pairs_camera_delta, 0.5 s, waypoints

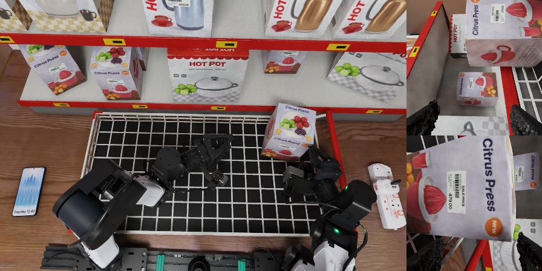R 289 60 733, -13 -72 68, 14 -69 -71, 62. L 69 21 744, 89 -41 19, -2 38 92, 62. Camera 864, 1 -41 -91

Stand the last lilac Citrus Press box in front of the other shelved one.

R: position x=+25 y=+7 z=-12 rotation rx=+2.0 ry=-0.1 rz=-4.5 grip=-1 | L: position x=+47 y=+5 z=-6 rotation rx=+2.0 ry=+0.6 rz=+0.0 grip=-1
